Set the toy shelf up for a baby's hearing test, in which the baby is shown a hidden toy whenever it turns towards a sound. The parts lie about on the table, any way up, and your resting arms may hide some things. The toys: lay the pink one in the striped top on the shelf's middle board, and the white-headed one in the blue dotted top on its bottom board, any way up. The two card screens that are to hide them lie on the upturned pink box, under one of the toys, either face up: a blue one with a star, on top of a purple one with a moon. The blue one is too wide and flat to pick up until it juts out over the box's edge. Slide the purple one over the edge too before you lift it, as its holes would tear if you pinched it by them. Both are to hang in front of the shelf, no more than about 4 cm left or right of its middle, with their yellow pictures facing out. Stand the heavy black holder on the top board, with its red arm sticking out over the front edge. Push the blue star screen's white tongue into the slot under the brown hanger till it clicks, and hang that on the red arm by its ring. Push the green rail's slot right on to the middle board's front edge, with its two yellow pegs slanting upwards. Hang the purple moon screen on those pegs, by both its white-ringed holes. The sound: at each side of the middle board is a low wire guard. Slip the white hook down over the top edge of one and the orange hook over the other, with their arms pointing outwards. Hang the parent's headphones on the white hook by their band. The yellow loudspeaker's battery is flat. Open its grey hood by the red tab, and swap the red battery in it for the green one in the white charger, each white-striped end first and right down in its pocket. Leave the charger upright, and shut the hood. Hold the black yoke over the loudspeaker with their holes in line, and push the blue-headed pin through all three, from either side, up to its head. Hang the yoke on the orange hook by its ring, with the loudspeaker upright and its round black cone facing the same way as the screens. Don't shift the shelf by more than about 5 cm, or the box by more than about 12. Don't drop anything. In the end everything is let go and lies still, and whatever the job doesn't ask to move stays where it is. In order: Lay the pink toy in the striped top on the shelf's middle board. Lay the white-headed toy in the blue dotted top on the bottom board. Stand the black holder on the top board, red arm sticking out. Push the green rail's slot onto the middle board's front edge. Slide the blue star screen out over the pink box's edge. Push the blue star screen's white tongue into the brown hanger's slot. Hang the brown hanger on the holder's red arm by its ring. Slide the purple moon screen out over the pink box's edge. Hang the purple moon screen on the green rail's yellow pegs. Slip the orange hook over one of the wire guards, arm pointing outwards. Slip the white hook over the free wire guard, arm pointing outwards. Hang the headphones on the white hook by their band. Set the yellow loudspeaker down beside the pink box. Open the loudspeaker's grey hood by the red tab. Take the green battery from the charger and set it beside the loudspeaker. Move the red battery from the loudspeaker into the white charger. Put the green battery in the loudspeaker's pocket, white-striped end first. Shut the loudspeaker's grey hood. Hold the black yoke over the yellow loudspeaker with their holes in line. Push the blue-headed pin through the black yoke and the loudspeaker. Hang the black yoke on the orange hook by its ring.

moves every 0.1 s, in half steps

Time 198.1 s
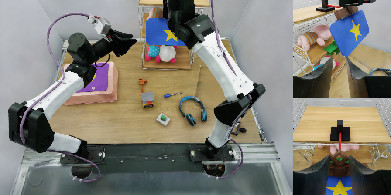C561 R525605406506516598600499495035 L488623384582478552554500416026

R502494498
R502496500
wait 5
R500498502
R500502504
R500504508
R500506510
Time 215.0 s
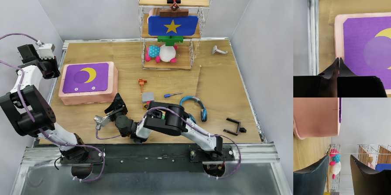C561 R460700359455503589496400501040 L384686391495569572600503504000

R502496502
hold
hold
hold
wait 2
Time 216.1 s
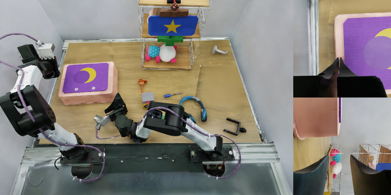C561 R460700359456503590497400501040 L384687391495569572600503504000

L500538504
L500538504500502498500
L498536506
L498534508
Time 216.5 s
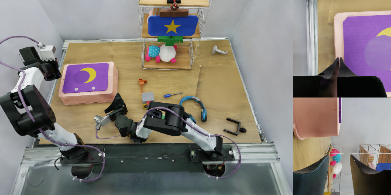C561 R460700359456503590497400501040 L384689391495569573600503504000

L498540506
L500540506
L500540504
L500540504
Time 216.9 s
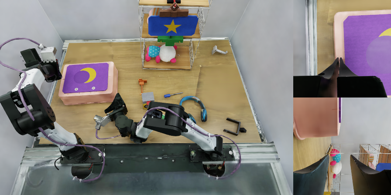C561 R460700359456503590497400501040 L384692391495568573600502504000

L500536504
L500534504
L500528504
L502524502
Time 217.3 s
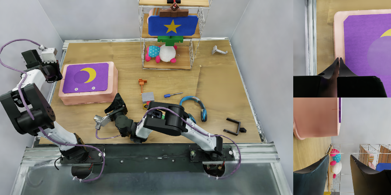C561 R460700359456503590497400501040 L383693391495568573600502504000

L502524502
L502524500
L502522500
L502516500
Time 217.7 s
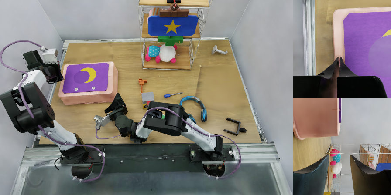C561 R460700359456503590497400501040 L384696391496569572600502504000

L500506500
hold
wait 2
L510500500
L518502501
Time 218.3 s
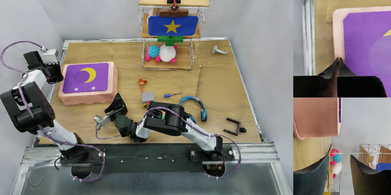C561 R460700359456503590497400501040 L384696391496569572600502503000

L528502501
L536502500
L548502498
L556502495
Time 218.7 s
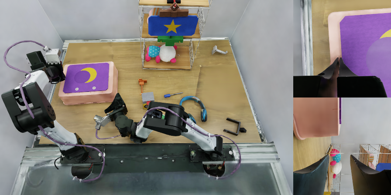C561 R460700359456503590497400501040 L387696393496567574600503502000

L558502493496496498500
L559502491496494498500
L553502489496492498500
L547502488494492496500
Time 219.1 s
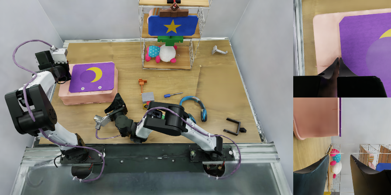C561 R460700359456503590497400501040 L394696394497567574600504501000

L539502488494492496500
L527502487494492496500
L525502485494492498500
L525502485494494498500
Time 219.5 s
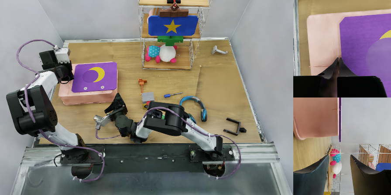C561 R460700359456502590497400501040 L397696394496567574600504502000

L529502485494494498500
L531502487494496496500
L531502485494496496500
L525502485494496496500
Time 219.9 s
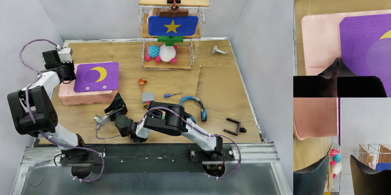C561 R460700359456502590498400501040 L400696394496567574600504502000

L519502485494494498500
L515502485494494498500
L513502485494494498500
L511502485494496498500
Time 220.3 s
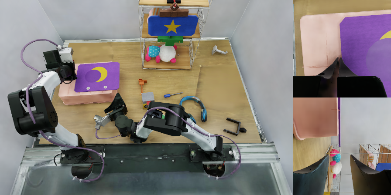C561 R460700359456502590498400501040 L401696394495567574600504503000

L511502485494496498500
L511502485494496498500
L507502486
L502502490
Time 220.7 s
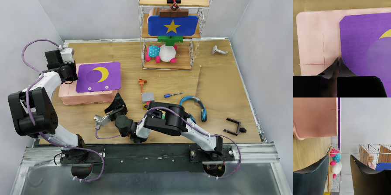C561 R460700359456502590498400501040 L403696393495568573600503504000

L498502494
L496502498
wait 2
R502478506500504498500 L488484501502500500500
R503458512500508498500 L480466503
